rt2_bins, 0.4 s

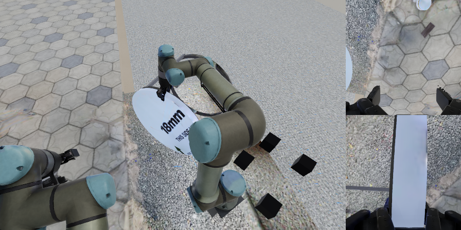R 578 -246 588, 7 2 -100, -40 91 -1, 47. L 372 318 727, 48 2 -88, 0 100 2, 88. Camera -69 118 1321, 53 -34 -77, -54 -84 0

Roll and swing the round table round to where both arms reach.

0 138 131 129 127 133 128 237 128 128 128 128 128 128 0
